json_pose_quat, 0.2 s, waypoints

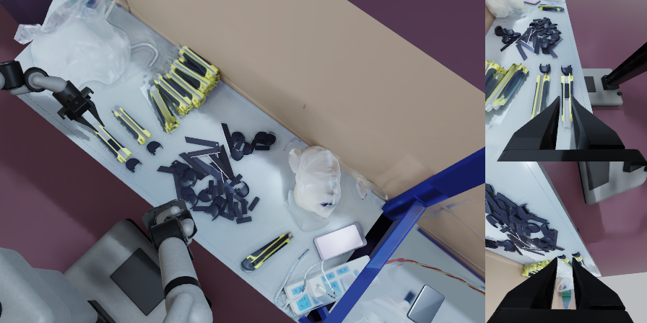R 318 -23 134, 14 35 -93, -92 38 0, 25. L 344 285 89, 1 -78 -62, -100 -1 0, 18. Camera 318 -282 1368, 17 17 -97, 71 -71 0
{"right": {"position": [0.318, -0.023, 0.134], "rotation": [0.159, -0.545, 0.816, 0.106], "gripper": 0.025}, "left": {"position": [0.344, 0.285, 0.089], "rotation": [0.305, 0.640, -0.635, 0.308], "gripper": 0.018}}

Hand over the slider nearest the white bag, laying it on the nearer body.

{"right": {"gripper": 0.026}, "left": {"position": [0.342, 0.287, 0.099], "rotation": [0.310, 0.638, -0.634, 0.309], "gripper": 0.021}}
